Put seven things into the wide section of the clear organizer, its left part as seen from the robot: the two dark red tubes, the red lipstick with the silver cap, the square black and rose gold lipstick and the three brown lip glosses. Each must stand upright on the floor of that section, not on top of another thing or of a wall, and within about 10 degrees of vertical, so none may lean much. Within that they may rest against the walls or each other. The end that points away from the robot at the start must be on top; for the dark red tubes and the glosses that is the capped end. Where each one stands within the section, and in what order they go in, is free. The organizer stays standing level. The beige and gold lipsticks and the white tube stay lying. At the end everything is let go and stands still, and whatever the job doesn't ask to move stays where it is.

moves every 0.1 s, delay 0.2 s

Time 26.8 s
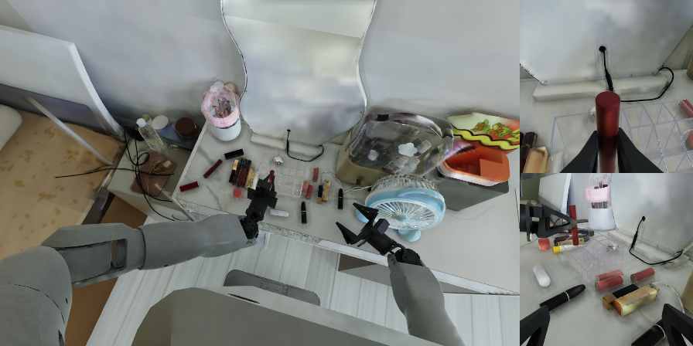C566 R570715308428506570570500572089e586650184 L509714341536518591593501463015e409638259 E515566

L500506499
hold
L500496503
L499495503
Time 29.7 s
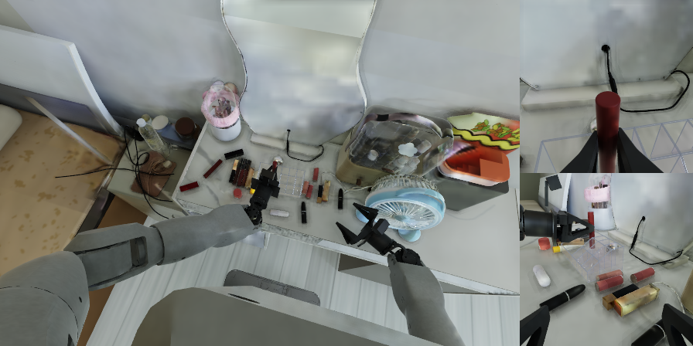C566 R570715308428506570570500572089e586650184 L512719352537518591593500463015e418643258 E515566

L501502500
L501500500
L501499500500500500514
L501499500500500500508
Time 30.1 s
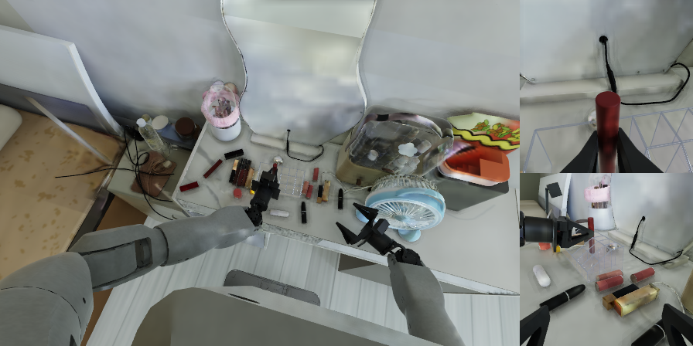C566 R570715308428506570570500572089e586650184 L512722351537518591593500463015e420644258 E515566

hold
hold
hold
hold
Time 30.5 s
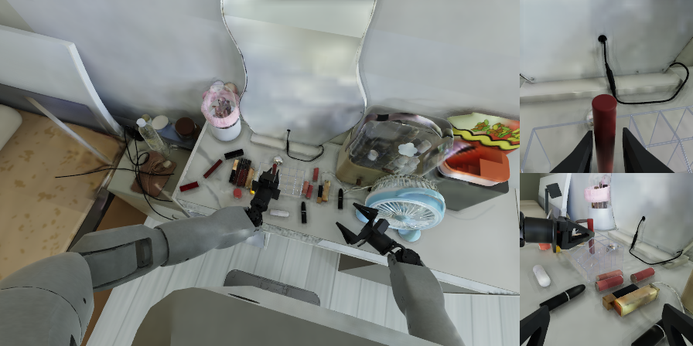C566 R570715308428506570570500572089e586650184 L513722351537518591593500462024e420644258 E515566

L498498496
L497497492
L493494482
L489492475
L475493483492499504500
L464493495484498507500e458481493
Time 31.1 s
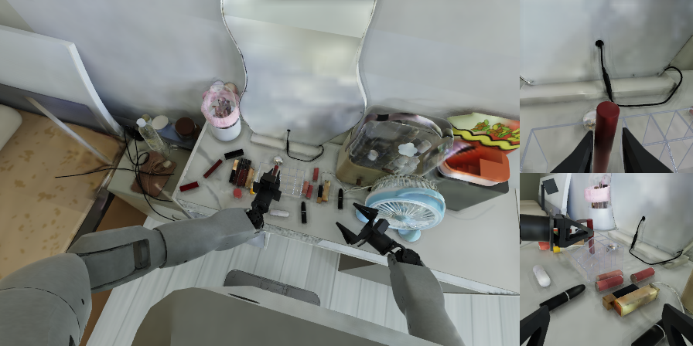C566 R570715308428506570570500572089e586650184 L513719348537517591593499463023e418643257 E515566

L458486508482498508500e456476499
L457483513483497508500
L464486508483498508500
L469489505483498507500
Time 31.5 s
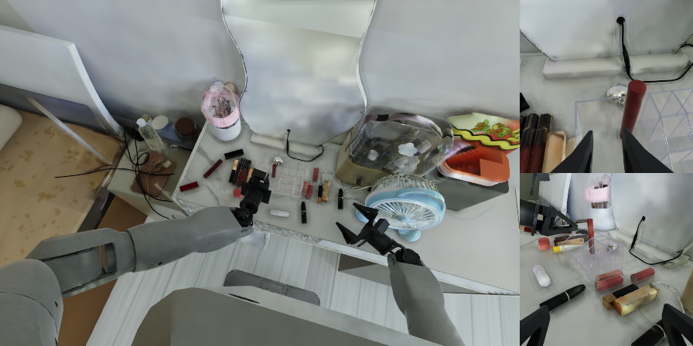C566 R570715308428506570570500572089e586650184 L501718346532540586594499466023e404637255 E515566

L472490506482498506500
L474488508482498506500
L476489509483498506500
L476491509483498507500
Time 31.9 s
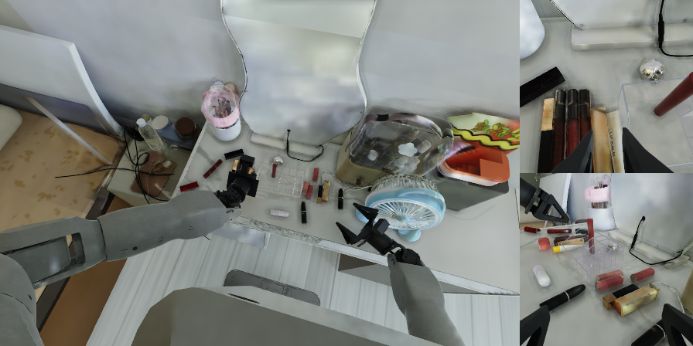C566 R570715308428506570570500572089e586650184 L490716346525565572595499468023e394630258 E515566

L479494507483498507500e497493507
L482495506483498506500e501496506
L485498504482497505500
L488503498481498505500
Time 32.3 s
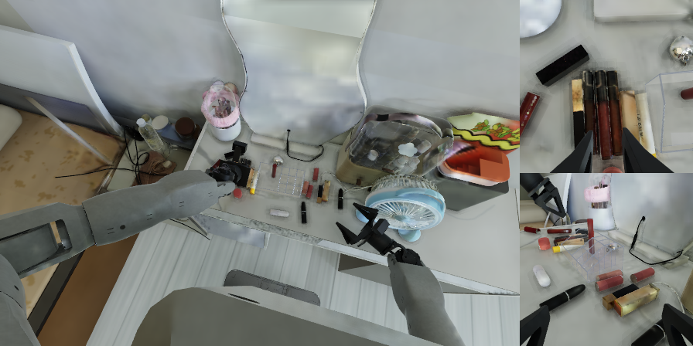C566 R570715308428506570570500572089e586650184 L480714350516583554596500472023e391625263 E515566

L487502502482497505500
L488499506482497505500
L489498508482497505500
L490498507483498504500
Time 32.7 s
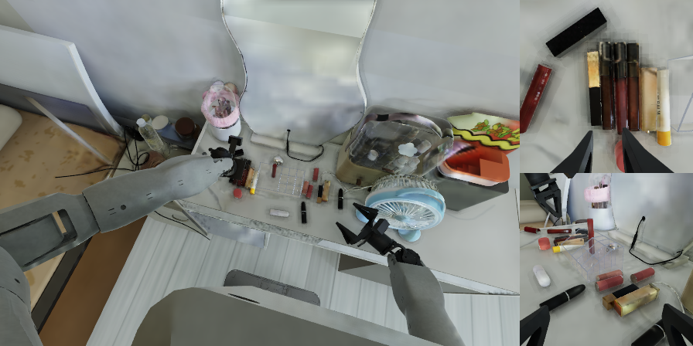C566 R570715308428506570570500572089e586650184 L474716348507595529597500475023e393625267 E515566

L493502508484498503500e513492528
L494506509486498503500e514489532
L496504512491499503500e512488528
L497499517497500502500
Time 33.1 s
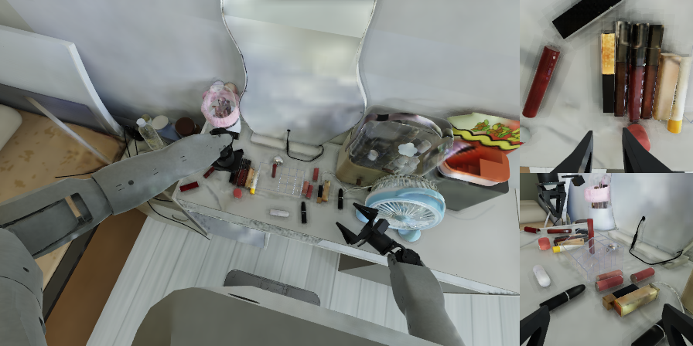C566 R570715308428506570570500572089e586650184 L471717349502600507598499478023e398626273 E515566

L501498513499500501500
L502502506e505490516
L503504503497500500500e504487519
L500502507
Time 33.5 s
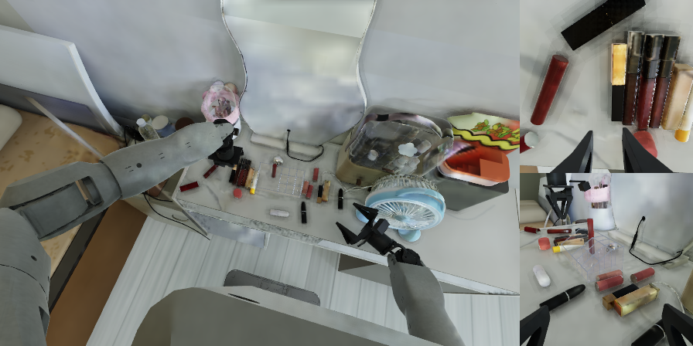C566 R570715308428506570570500572089e586650184 L470720352499600498598501479023e402623281 E515566

L497496517500500501500
L499498513499500501500e505488517
L501502506e505486519
L503501506498500500500
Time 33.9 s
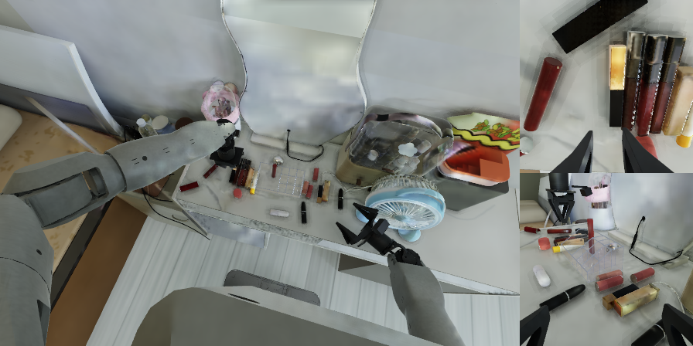C566 R570715308428506570570500572089e586650184 L470723353499600495598500479023e403621285 E515566

L502497513
L501500511499500501500
L502502505497500501500e509487518
L503503504497500500500e508484520
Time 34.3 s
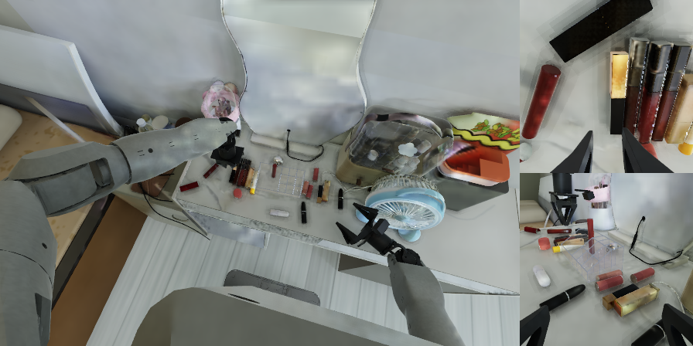C566 R570715308428506570570500572089e586650184 L470725355498600492598500480023e406618291 E515566

L502500510498500500500e509485519
L501496517
L503497514500500500500
L503502506498500500500
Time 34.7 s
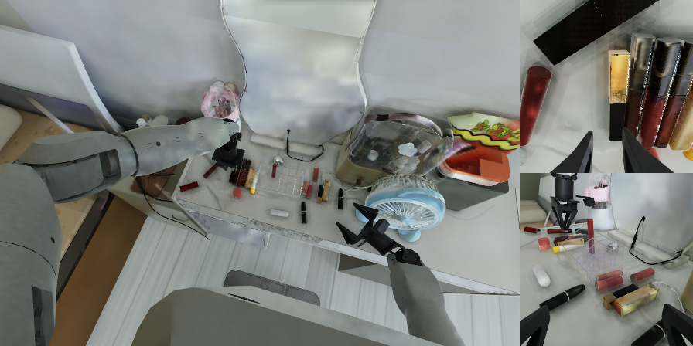C566 R570715308428506570570500572089e586650184 L470728355496599487598501479023e410615296 E515566

L503505502497500500500e512493512
L502505502497501501500e512490514
L501500509
L505496515500500500500
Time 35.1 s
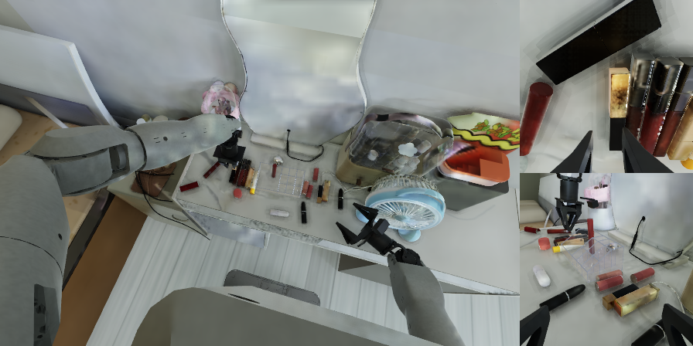C566 R570715308428506570570500572089e586650184 L470731355496599483598500479023e413614299 E515566

L504496509
L502499501
hold
L499498499
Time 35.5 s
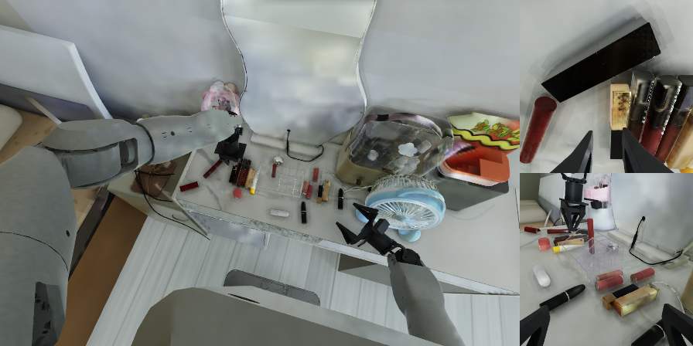C566 R570715308428506570570500572089e586650184 L471731360496598483598501480023e417613302 E515566

L499498499
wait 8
L499502495501499500500
L498505491
L496507488502499499500
L493508488
L493507493
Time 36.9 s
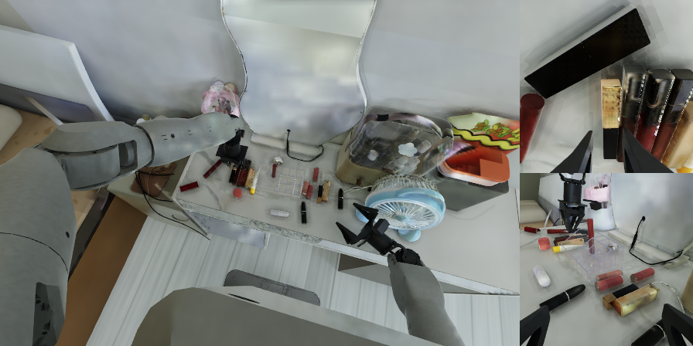C566 R570715308428506570570500572089e586650184 L473732357497599484598500479023e416614301 E515566

L496507498e501497502
L497503502e501495503
L492502504
L489502502
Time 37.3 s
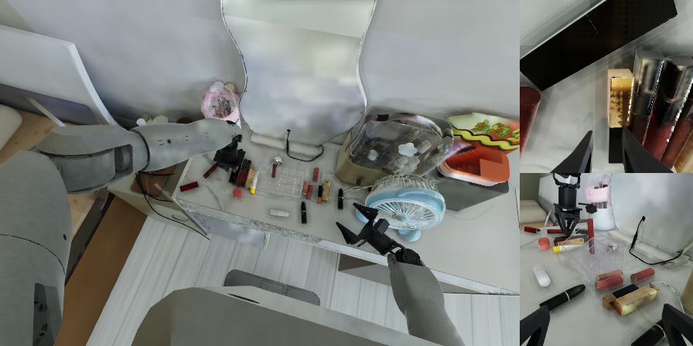C566 R570715308428506570570500572089e586650184 L471734355498599484598499479023e414614300 E515566

L486502503
L489498502
L490494501
L496487500
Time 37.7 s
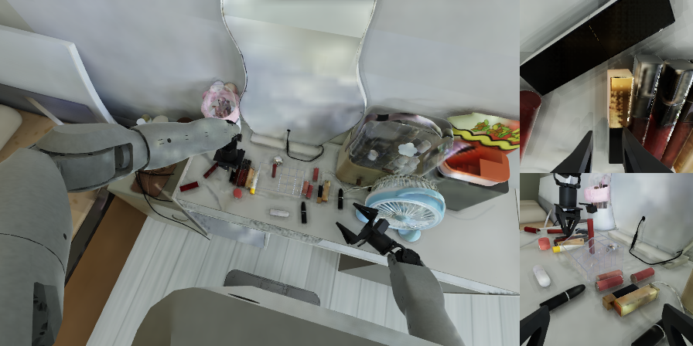C566 R570715308428506570570500572089e586650184 L471734355499599484598497479023e414614300 E515566

L504481501
L508488501
L504497505
L501502505
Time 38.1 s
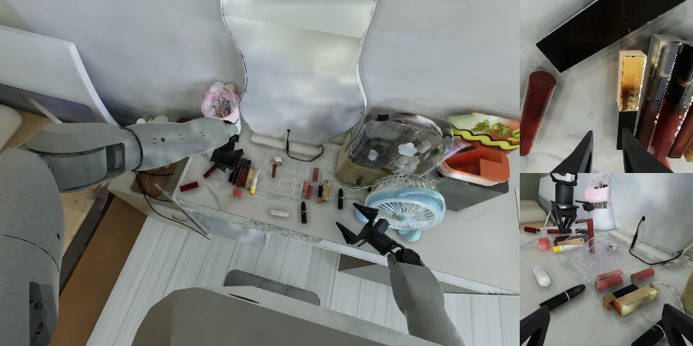C566 R570715308428506570570500572089e586650184 L468732353496599484598500479023e411612300 E515566

L500503504
L502501503
L501499502
L501498501
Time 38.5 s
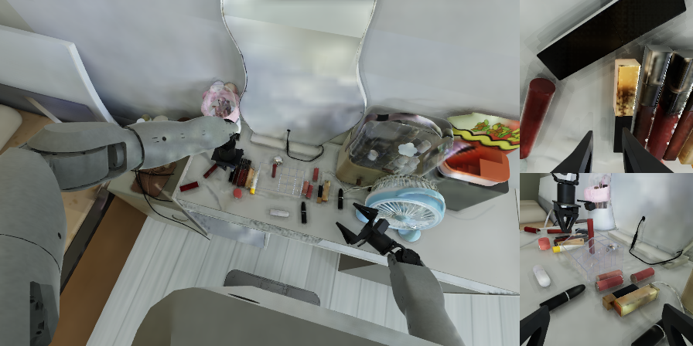C566 R570715308428506570570500572089e586650184 L469732355497599484598500480023e412612300 E515566

L500498502
L500498502
L500498502
L500498501
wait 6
L504501502501501500500
L507503504501502500500
L507505503
L506505501
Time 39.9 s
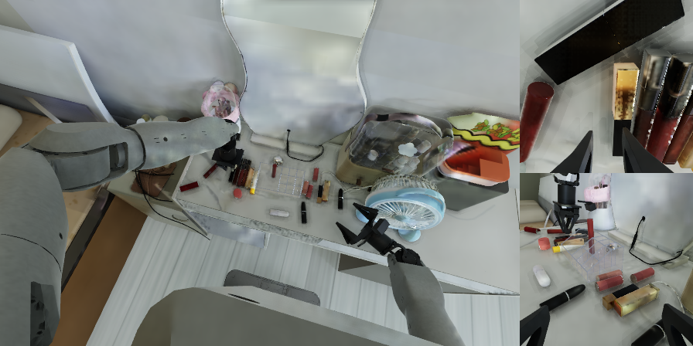C566 R570715308428506570570500572089e586650184 L469733355496599485598501479023e413613300 E515566

L499503501
L495501501
L491500501
L489500501
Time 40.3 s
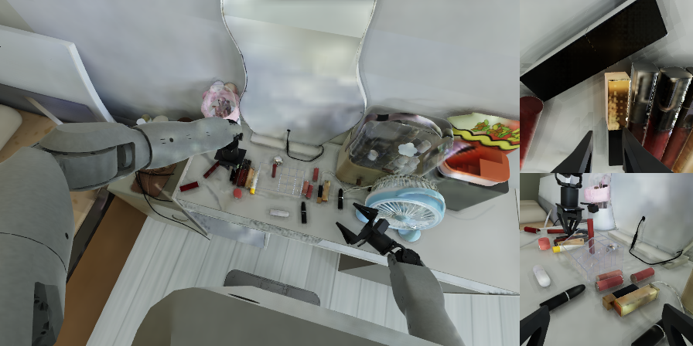C566 R570715308428506570570500572089e586650184 L471734356497599486598500478023e415614301 E515566

L491500501
L490500501
L491496501
L492492500
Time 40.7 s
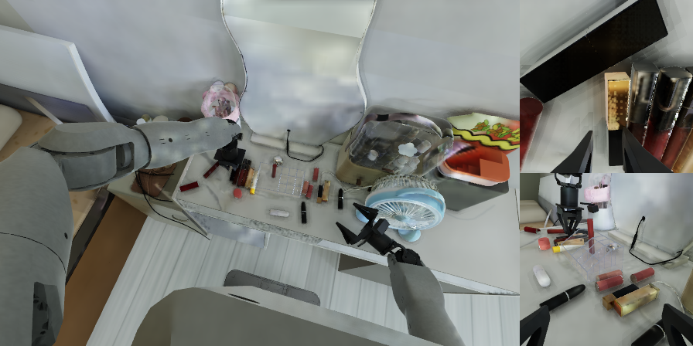C566 R570715308428506570570500572089e586650184 L471734356499599485598498478023e415613301 E515566

L498488499
L508484498
L509490499
L507496503
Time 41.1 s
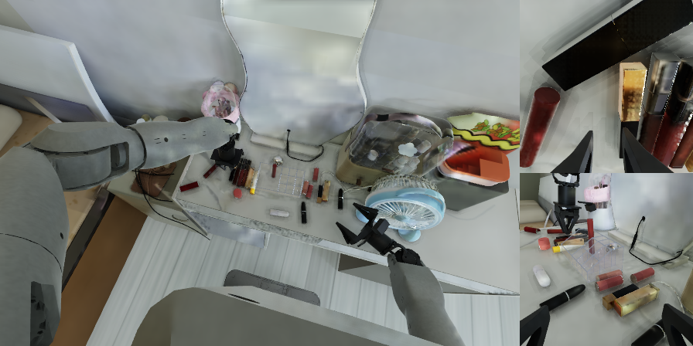C566 R570715308428506570570500572089e586650184 L468733356496599485598501478023e413613300 E515566

L503501503
L500503502
hold
hold
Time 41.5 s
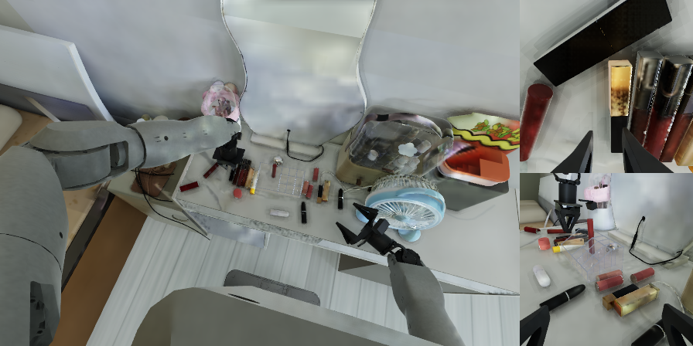C566 R570715308428506570570500572089e586650184 L470732356496599486598500478023e413612301 E515566

L501498500
L501498500
hold
L501498500
L501498500
L501498500
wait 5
L501501501
L502504501500498500500
L503505501
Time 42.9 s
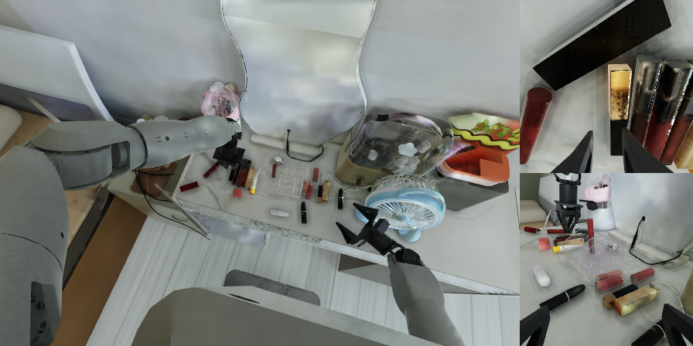C566 R570715308428506570570500572089e586650184 L470732356496599486598500478023e413612301 E515566

L501506498
L497504495
L494502493
L491500491
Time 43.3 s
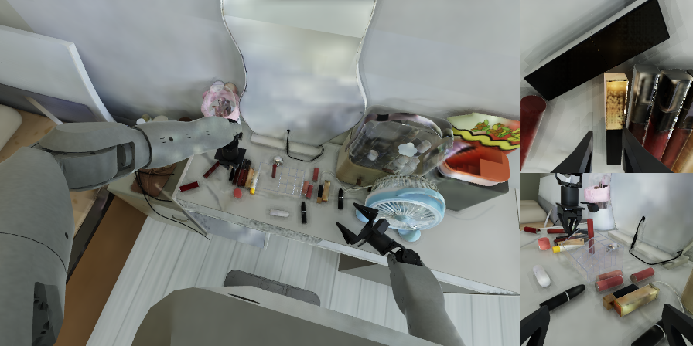C566 R570715308428506570570500572089e586650184 L471734357497599486598500480023e415614301 E515566

L489500489
L486500489
L486500490
L490499493
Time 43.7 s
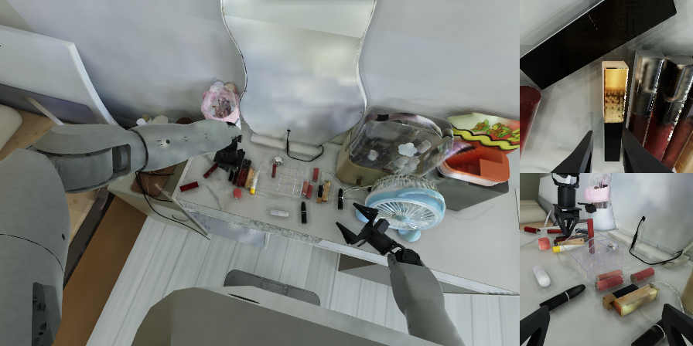C566 R570715308428506570570500572089e586650184 L471734354498599486598499480023e413614300 E515566

L493498494
L497494498
L499491501
L502490507
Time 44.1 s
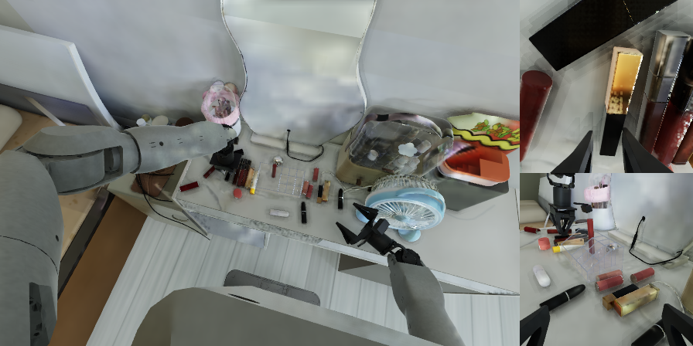C566 R570715308428506570570500572089e586650184 L467734352497599486598500480023e410613299 E515566

L505491510
L507490512
L507490512
L507492508
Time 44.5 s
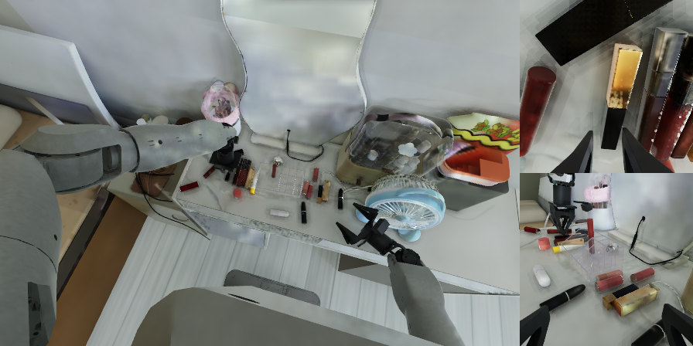C566 R570715308428506570570500572089e586650184 L467733353497599486598500480023e410612299 E515566

L505495506
L502499504
L501501502
L500503501
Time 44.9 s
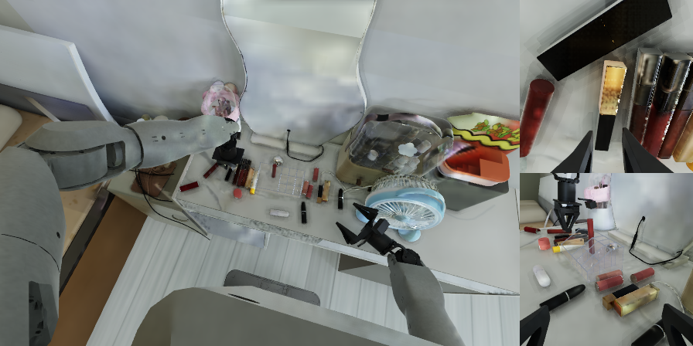C566 R570715308428506570570500572089e586650184 L470731355497599486598500480023e412612300 E515566

L499504500
hold
hold
hold
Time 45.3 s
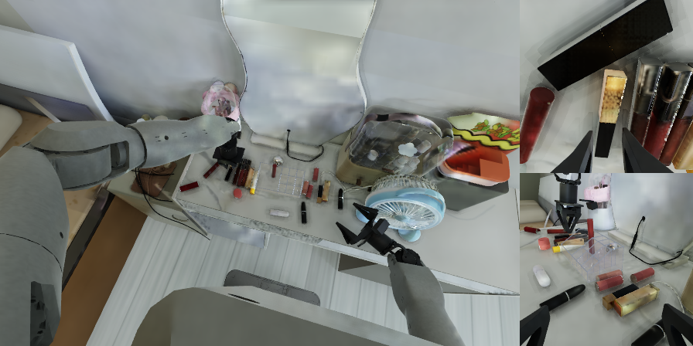C566 R570715308428506570570500572089e586650184 L470732357497599486598500480023e413612301 E515566

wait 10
L501500503499504500500
L502501507498507500500
L503501510498509501500
L508497514499509500500
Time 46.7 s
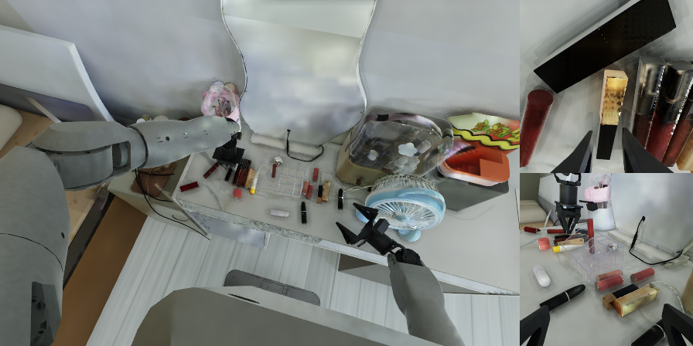C566 R570715308428506570570500572089e586650184 L469734356496599484597500477023e414613301 E515566

L507498513500505500500
L505500509
L502503503
L500504501
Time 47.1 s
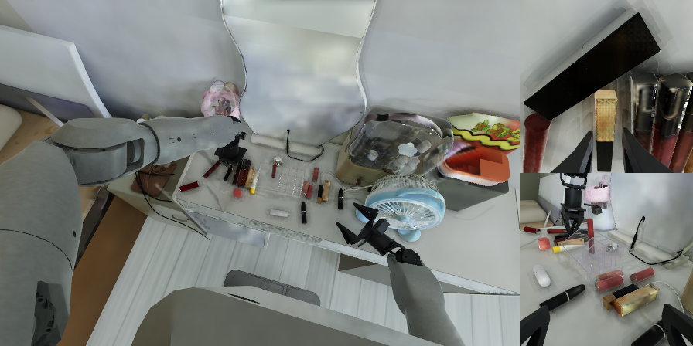C566 R570715308428506570570500572089e586650184 L471735359494598483595500467023e420613303 E515566

L500503501
L501502501
L502500500500500500495
L501499500500500500495
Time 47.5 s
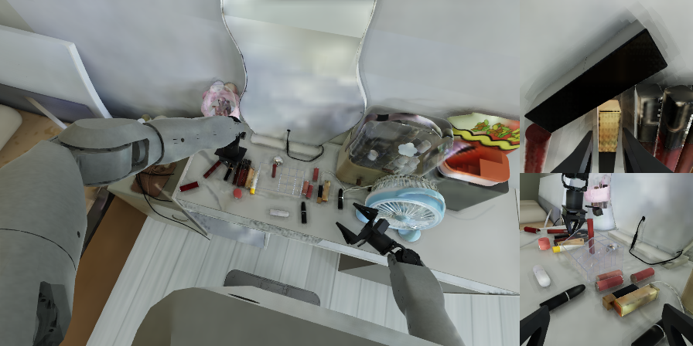C566 R570715308428506570570500572089e586650184 L470737360494598483595500468023e422614304 E515566

L501498500501500499490
L501498501501500500491
L500498500500499500493
L501498500500499500494
